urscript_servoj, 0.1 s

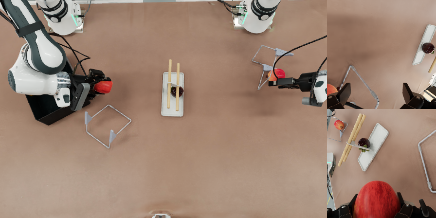R joints -5 14 22 -127 51 123 -59, 441 -225 162, -27 67 -69, 54 -49 -68, 68. L joints 14 14 0 -127 -35 108 32, 432 505 142, -27 -63 -72, 16 -77 62, 90. Camera 869 35 1044, -34 -1 -94, 0 100 -1
servoj([-0.0786, 0.2453, 0.3799, -2.2223, 0.8870, 2.1504, -1.0327]) # right
rq_move(60) # right
servoj([0.2482, 0.2369, 0.0052, -2.2198, -0.6027, 1.8787, 0.5573]) # left
rq_move(0) # left

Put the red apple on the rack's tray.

servoj([-0.0750, 0.4398, 0.4479, -2.0873, 0.9879, 2.1943, -1.4411]) # right
rq_move(173) # right
servoj([0.2821, 0.3226, 0.0829, -2.1371, -0.5427, 1.7877, 0.2811]) # left
